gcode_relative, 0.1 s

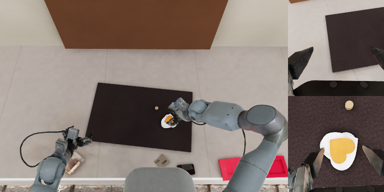R 541 -115 57, 24 34 -91, 81 -58 0, 74. L 422 337 191, 79 -20 -58, -26 -96 -3, 101. Camera -7 32 1353, 47 0 -88, 1 -100 0

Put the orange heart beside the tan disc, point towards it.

T1 G91 G1 X-0.6 Y-0.6 Z-2.6 A0.0 B0.0 C0.0 S73.5
